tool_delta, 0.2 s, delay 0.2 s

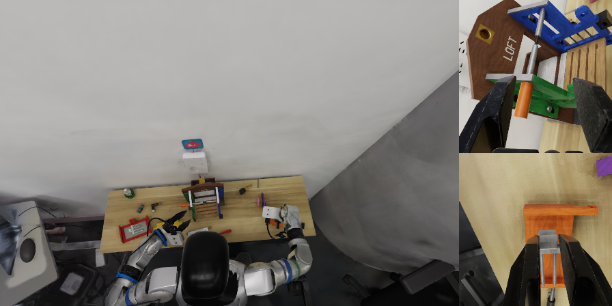R 240 1148 210, -14 99 5, 16 -2 99, 13. L -155 1005 187, 66 31 68, 23 77 -59, 43. Camera 1205, 2 90 43, 100 -2 0

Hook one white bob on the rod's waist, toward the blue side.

R599475461498564508487 L552521501513521443501
